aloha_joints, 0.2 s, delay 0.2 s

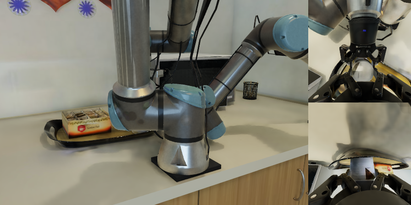R joints 160 -30 80 -197 -131 24, 326 378 59, 83 38 -41, -41 91 1, 81. L joints 61 -109 142 -123 -90 -53, 319 375 94, 0 1 -100, -41 91 0, 73. Camera -603 833 372, 85 -47 -23, -49 -87 0
[1.061, -1.898, 2.480, -2.154, -1.568, -0.931, 0.83, 2.795, -0.524, 1.397, -3.437, -2.283, 0.411, 0.93]

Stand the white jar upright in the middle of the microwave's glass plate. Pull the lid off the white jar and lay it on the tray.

[1.063, -1.946, 2.431, -2.058, -1.570, -0.929, 0.38, 2.794, -0.522, 1.397, -3.431, -2.283, 0.413, 0.48]
